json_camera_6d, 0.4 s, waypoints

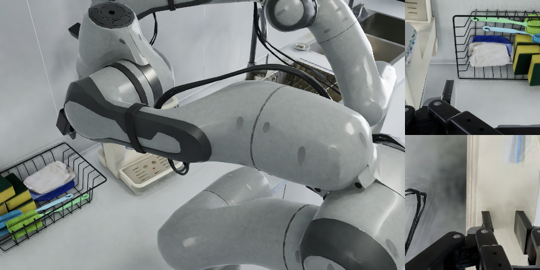R -261 -173 1217, -1 81 59, -64 -46 62, 25. L -248 -19 878, -33 48 81, -71 44 -55, 88. Camera 914, 1 -79 -62
{"right": {"position": [-0.261, -0.173, 1.217], "rotation": [-0.768, 0.373, -0.520, -0.640, -0.456, 0.618], "gripper": 0.025}, "left": {"position": [-0.248, -0.019, 0.878], "rotation": [0.621, 0.757, -0.201, -0.712, 0.439, -0.548], "gripper": 0.088}}

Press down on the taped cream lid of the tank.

{"right": {"position": [-0.260, -0.167, 1.222], "rotation": [-0.770, 0.373, -0.519, -0.639, -0.455, 0.621], "gripper": 0.025}, "left": {"position": [-0.248, -0.019, 0.878], "rotation": [0.621, 0.757, -0.201, -0.712, 0.439, -0.548], "gripper": 0.088}}
